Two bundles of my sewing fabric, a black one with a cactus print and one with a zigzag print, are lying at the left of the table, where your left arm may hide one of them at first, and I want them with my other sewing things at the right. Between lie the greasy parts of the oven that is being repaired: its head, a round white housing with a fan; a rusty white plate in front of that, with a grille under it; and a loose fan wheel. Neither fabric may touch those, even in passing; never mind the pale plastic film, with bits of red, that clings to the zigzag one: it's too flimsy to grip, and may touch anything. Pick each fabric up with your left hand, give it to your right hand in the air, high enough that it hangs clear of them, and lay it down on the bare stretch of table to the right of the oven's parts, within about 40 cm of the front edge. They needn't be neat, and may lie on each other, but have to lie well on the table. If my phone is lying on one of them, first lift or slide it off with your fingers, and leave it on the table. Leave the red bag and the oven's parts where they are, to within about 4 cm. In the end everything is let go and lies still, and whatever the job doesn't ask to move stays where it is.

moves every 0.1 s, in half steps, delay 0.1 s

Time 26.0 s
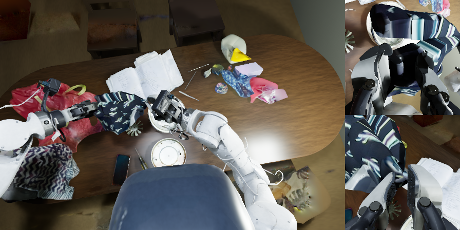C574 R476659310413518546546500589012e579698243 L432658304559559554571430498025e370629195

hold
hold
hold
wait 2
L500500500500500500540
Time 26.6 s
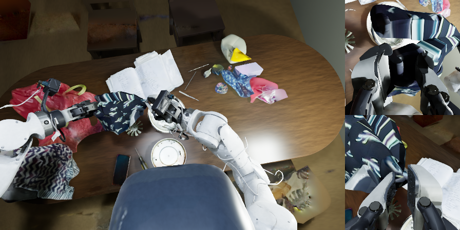C574 R476659310413518546546500589012e579698243 L432658304559559554572430498025e370629195

L500500500500500500540
L504500499500502500540
L511500495500502498521
L509500495500502498507
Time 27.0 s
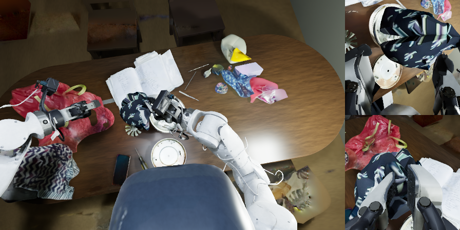C574 R476659310413518546546500589012e579698243 L431658305558559556572430499070e370629195

L506502497
L502502498
hold
hold
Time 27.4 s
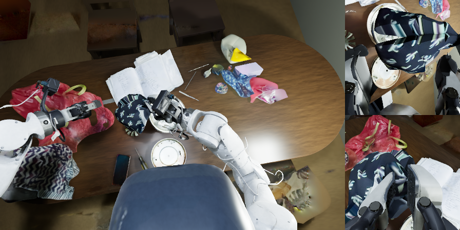C574 R476659310413518546546500589012e579698243 L432658305559559555572430498071e370629194

R504490499 L482484483500500500514
R510482497 L468470469500500500514
R512476500 L464464471502500502509
R508486501 L480476485
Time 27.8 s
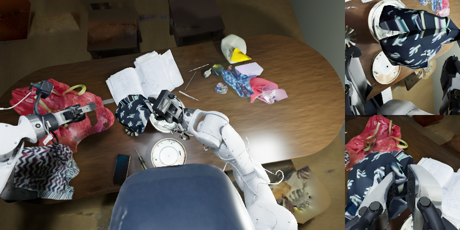C574 R477657310413518545546501589012e579697244 L427654300559560554572430498084e370626190

R508488501 L484480488502498500513
R508488501 L482478485500498498513
R508486501 L482478485500500500509
R506490501 L485482490
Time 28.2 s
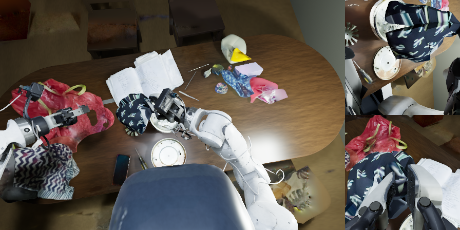C574 R478655310413518545546500589012e579697245 L424651297559560554572430499096e371624186

R506492501 L487484492
R506492501 L489486494
R506492501 L491488495
R504494501 L493488495
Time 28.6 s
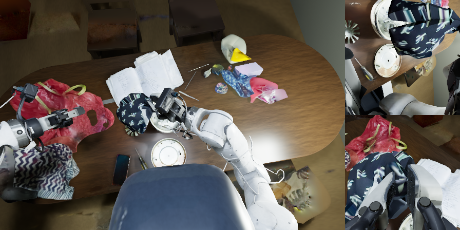C574 R479654310413518545546500589012e579696245 L423649295559560554572430499097e371623184

R504494501 L491488495
R504494501 L491488495
R504494501 L492490497
R504496501 L496494499
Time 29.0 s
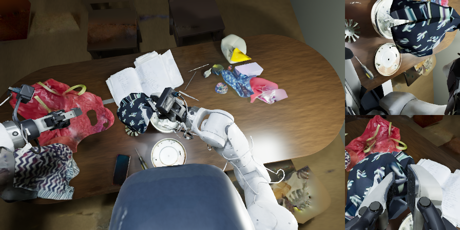C574 R479653310413518545546500589012e579696246 L421648294559560554572430499097e372623183

L498494500
L498496502
L500496502
L500496502
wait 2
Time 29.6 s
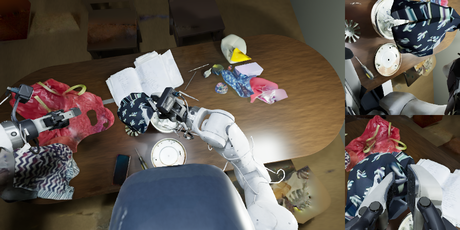C574 R480653310413518545546500589012e580696246 L421647294559559555572430499097e372623183

hold
hold
R529502498502500498490 L478514485
R559504496503502496490 L458528470
R575506498503504496490 L445542462
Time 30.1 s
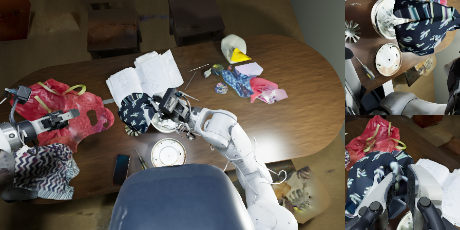C574 R485653309413518546546499589012e583696244 L417649292559559555572430497097e373621180

R551506499 L463532475
R551506499503504496490 L463532475
R563506495505504497490 L458536468
R575506496505504495490 L447542462
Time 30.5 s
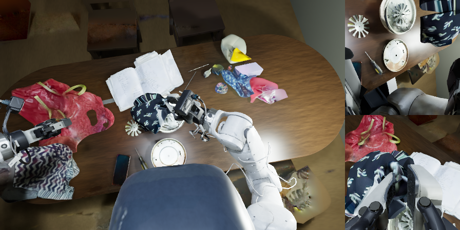C574 R497653308414519548548496588012e592695238 L409655286559559555572430497097e375618173

R551506497 L463530473
R551506499503504496490 L463532475
R561506494 L456536468
R575508496503504496490 L445544462
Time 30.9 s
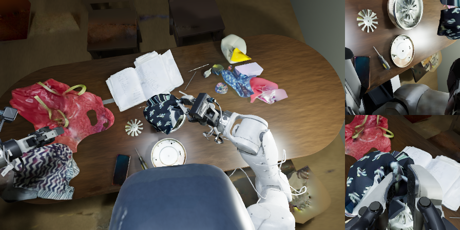C574 R509654307415520549549493587012e599694231 L401660280559559555572430497097e377616169

R551506499 L463530473
R551506499503504496490 L465534473
R563506495503504496490 L460540468
R577508497503506496490 L449548461e507484495
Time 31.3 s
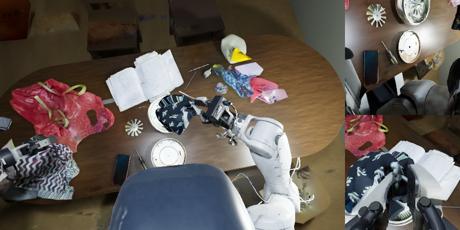C574 R521654307417520552551490586012e605692224 L393667275559559555572430497097e378614167

R551506499 L465534473e504484499
R551508499501504496490 L469534476497498504500
R563508497503502496490 L467536473501500506500
R577512500503506496490 L462542469501498506500
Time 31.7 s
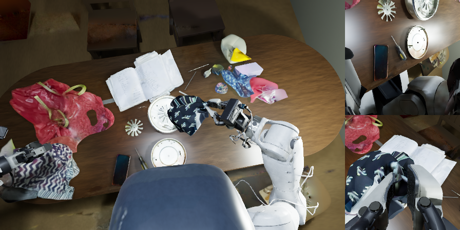C574 R532655305418521553551486585012e608691216 L386673270558560555573432497097e379612166

R554510501 L475530478
R553516499500504498490 L480526481501498510500
R561524496503504496490 L478526483503500519500
R573530498503506496490 L481528479505500521500
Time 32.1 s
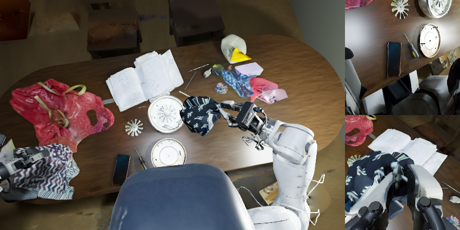C574 R544657305420522556553482583012e608691209 L381679266552564557579439496097e380611164

R551522499 L490518486504500515500
R545532498500504500490 L492518487502502512500
R547546494500504498490 L486524486505502519500
R557556496 L482528481507500521500
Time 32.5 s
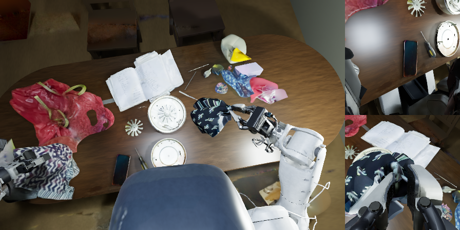C574 R554664304422523558554479581012e606693202 L377684263544568559586450494097e382610162

R539536497 L492518487504500513500
R529544498e492498471 L494518487502500512500
R525558495e491498464 L488524484505500519500
R531576494 L485530480505500521500
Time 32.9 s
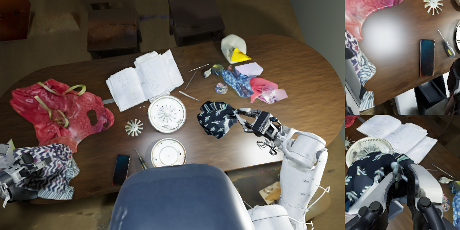C574 R561673303422522559555479581012e604692196 L374688261534571562592462492097e384610158

R519550495 L492520487502500512500
R509560491 L493518489504500513500
R507568493e527460465 L488526486505500519500
R511586491 L486530482505500519500
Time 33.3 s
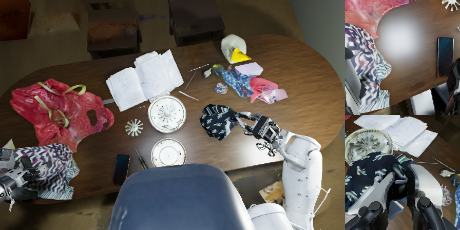C574 R564683303422521559556479580012e608687189 L371693258525572564596475491097e386610155

R507558491 L496520487505502511500
R505554493e506488487 L494520487504500513500
R505566493e504492488 L488526486505500519500
R507584491 L488530482505500521500
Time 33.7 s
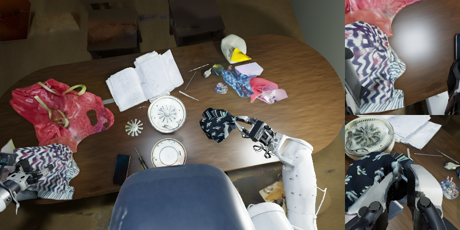C574 R565695301422522559555479581012e610684186 L368697256516572567599488489097e388611153

R503554494 L496520487502500512500
R506550497 L496520487504500513500
R514560498e518484502 L488526486505502519500
R519578495e525478506 L488532482505500519500e505496497
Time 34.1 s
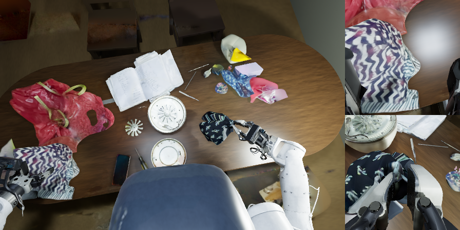C574 R567706301422521559556479580012e609684186 L365702253507572569599501489097e389611151

R511556491 L493520489505500511500
R521550495 L504512488
R536552501e533474521 L503504494
R536552503e541464524 L503504496
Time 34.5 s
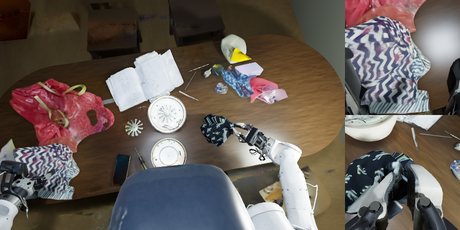C574 R572716301422521560556480580012e613681188 L364704252503570571599507489097e390611151

R539558497 L503504496
R545562498 L503504496
R542550502e528476534
R536552505503498490490e531472541
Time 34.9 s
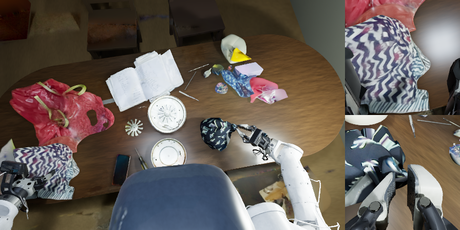C574 R580725302422521559556480580012e619677194 L364704252503570571599506489097e390611151

R535568499507492481490
R523550495502494486490
R518542498502496488490
R516546500506494487490
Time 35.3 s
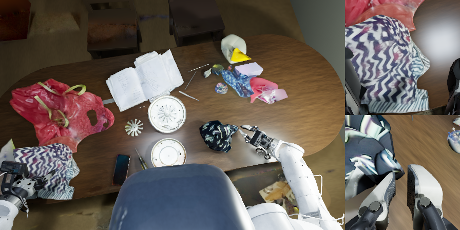C574 R585734302422526557550470581012e622675200 L364705252504571571599506489097e390611151

R518550498504494486490
R510530497501498492490e504498517
R510524499501498494490
R509528495501496492490
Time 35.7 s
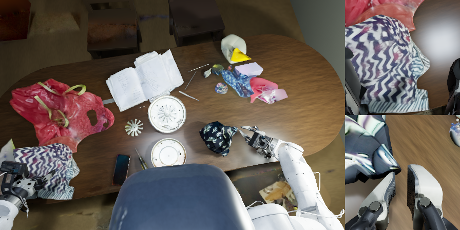C574 R587740303422529556545464582012e622676204 L364705252504571571599506489097e390611151

R510528497501498492490
R509526495499498492490
R509524495499498494490
R507522495
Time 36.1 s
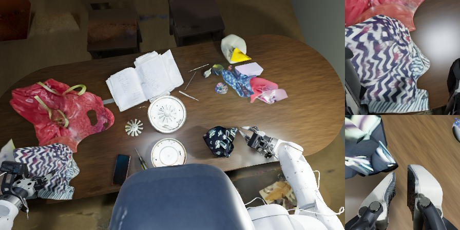C574 R588743303423532555542461582012e622676206 L364705252504571571599506489097e390611151

R507522495499498496490
R505522495499498494490
R507522493499500494490
R505520493
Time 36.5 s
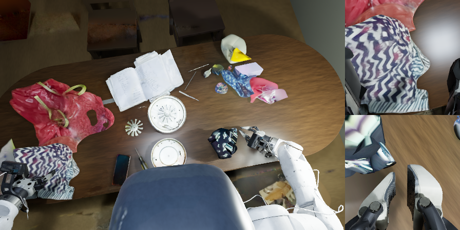C574 R589745304423532555540458581012e621677207 L364705252504571571599506489097e390611151

R503518490
R503516490
R503516490
R503516490
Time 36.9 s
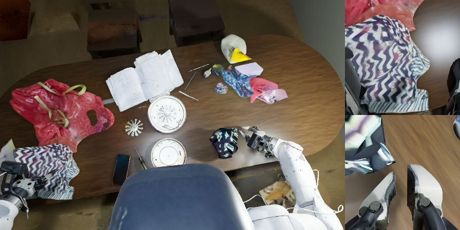C574 R589745304423533555540458581012e621677207 L364705252504571571599506489097e390611151

R501516492
R501512492
R501508494
R501506496
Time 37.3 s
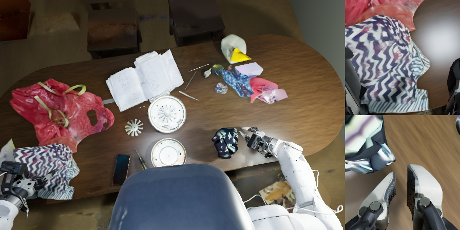C574 R590746303423534555540459582012e621677207 L364705252504571571599506489097e390611151

R500504498
hold
hold
hold
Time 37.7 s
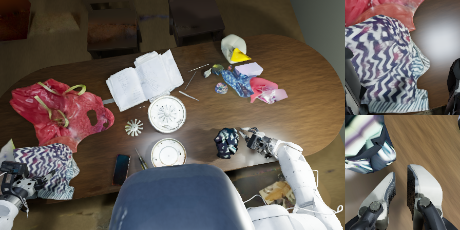C574 R590747303424534555540459582012e621677207 L364705252504571571599506489097e389611151

hold
R500500500500500500537 L493512523493486507500
R500500500500500500537 L484524544486474514500
R500496502502500500529 L492524559486474514500
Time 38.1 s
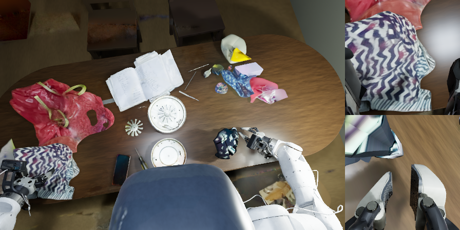C574 R590748302424535554540459582039e621677207 L361708255492574566599512499097e387613154

R499492504502500502509 L490522561486474514500
R522482487502500502515 L495518554488478511495
R546472472502500500514 L498514546493482509495
R560472464500500498509 L493514539493484509500
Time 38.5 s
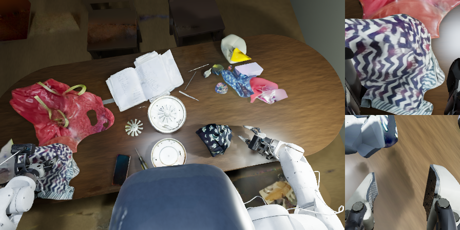C574 R594745299423534555540459582061e623675206 L358712265474578556596522515093e379618163

R538480473 L498508530495490505500
R531468478500500498509 L494508529495488507500
R531448478500498500508 L487512533491482509500
R536438477500498500505 L492514543491482509500
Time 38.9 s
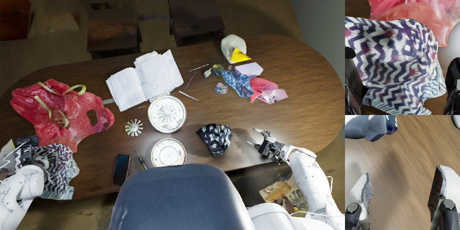C574 R602738294423534555540459582069e626668202 L357715270464580548593528524093e375622172

R523464483 L494506531495490505500
R509458491 L494508527495490505500
R503438496 L484512528493482509500
R504422499 L489516537492482511500
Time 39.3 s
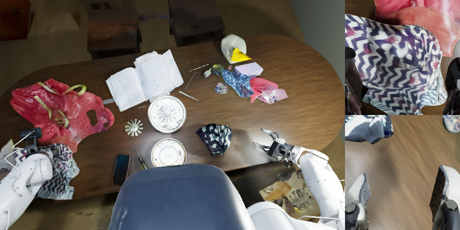C574 R605730292423534554540460582070e629661199 L355718274456580540589534531093e372626181

R503450496 L492508527495490507500
R503448496 L495508520494490503495
R503436494 L490510515489484505495
R504428499 L493512519489484505500
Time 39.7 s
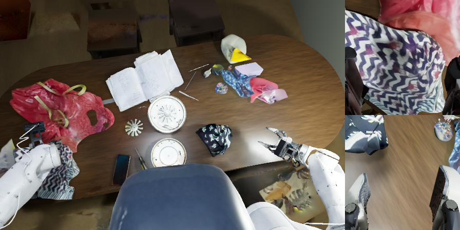C574 R606716291423535554540460583070e629656193 L354721279447580528583541538089e370631193

R502448498 L494508515494488503500
R500474500e505478495 L492508513486484502500
R500492500e507476505 L491510509477476503500
L494510515475474503500
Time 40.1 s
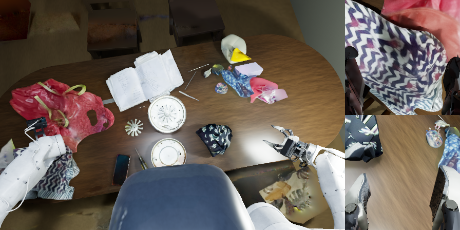C574 R606710291423534554540460582070e629653190 L352724280443581512577548543089e371635205

L492514511475474503500
R497496504 L490514511475474503500e524530578
R497496504 L491514507473474502500e530528579
R498496502 L493516505475474503500
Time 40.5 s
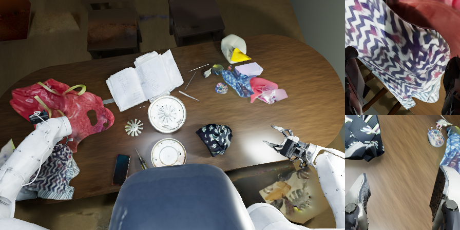C574 R606710291423535554540460582070e630651191 L351727281442580485568557546089e375640220

Re505484507 L491512505481478503500
Re505484507 L491508505486484502500
R498504498 L495504503492490501500
L495502503492490503500
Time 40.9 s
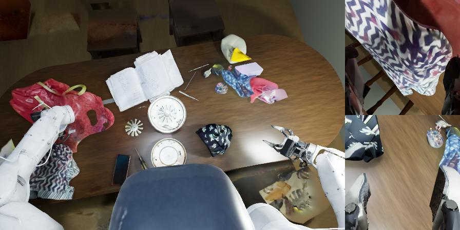C574 R606710291423534554540459582070e630650192 L350730281444577470562563546089e381643232

L496506501488486502500
L494504503486486502500
L491502505488488502500
L492498503494494503500
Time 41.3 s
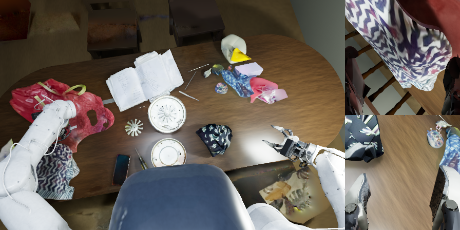C574 R606710291423534554540460582070e630650192 L350732281447573458558568545089e386643240

L495496503
hold
hold
hold
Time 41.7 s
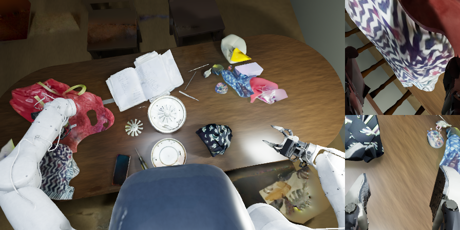C574 R606710291423534554540459582070e630650192 L350731281447573457557569545089e389645243

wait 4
L481516493505492511500
L459534488509486521500
L452544479511484526493
L455544478511482524493
L460540470509480519495
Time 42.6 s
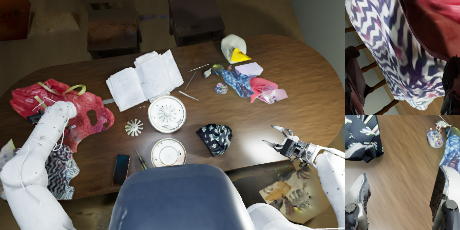C574 R606710291423534554540459582070e631650192 L341738279440567456540573556083e392651243

L462538465510478517500
L465536463506476515500
L486526470507486509500
L486520468509486511500e502568454
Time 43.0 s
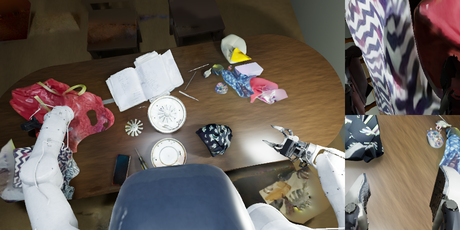C574 R606710291423534554540459582070e631650192 L334743274438562451524574563082e396661242

L495514475510492503460e483550445
L502514474509494495460e473526450
L499502480505500493460e467500463
L499492496501506494460
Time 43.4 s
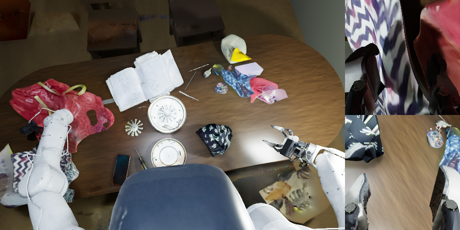C574 R606710291423534554540459582070e631650192 L333744271440564453524571566039e393665236

L500490500499510496461
L500486502499510496472
L498486502499510496474
L498486502499510496482
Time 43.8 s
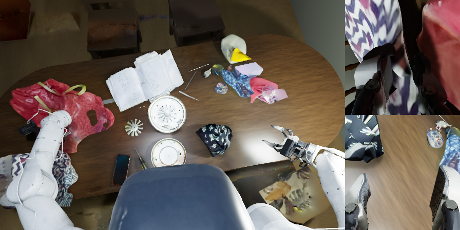C574 R606710291423534554540459582070e631650192 L333742271439566456530571564016e386660231

L501454496503520492484
L501418494508530489485
L497398492512536489485
L503400494512536489490
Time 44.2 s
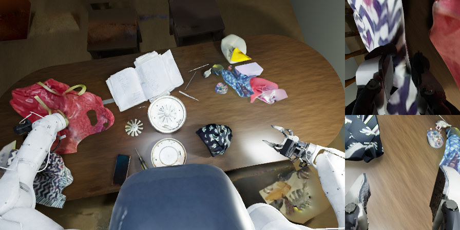C574 R606710291423534554540459582070e631650192 L333729269437572470547566559016e377648219

L507402493512536489490
L507400495512536489490
L505398493512536487490
L505398495514534488490
